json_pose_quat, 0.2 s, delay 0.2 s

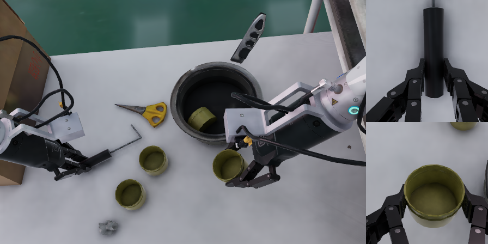R 348 14 105, -11 60 -79, 99 12 -5, 61. L 377 367 19, 13 -22 -97, -87 -49 -1, 22. Camera 149 -2 701, 44 17 -88, 8 -99 -15
{"right": {"position": [0.348, 0.014, 0.105], "rotation": [0.256, -0.633, -0.704, -0.196], "gripper": 0.061}, "left": {"position": [0.377, 0.367, 0.019], "rotation": [0.063, 0.856, -0.501, 0.113], "gripper": 0.022}}

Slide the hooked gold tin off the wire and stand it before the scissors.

{"right": {"position": [0.336, 0.003, 0.094], "rotation": [0.263, -0.666, -0.680, -0.159], "gripper": 0.050}, "left": {"position": [0.377, 0.366, 0.016], "rotation": [0.063, 0.857, -0.500, 0.113], "gripper": 0.011}}
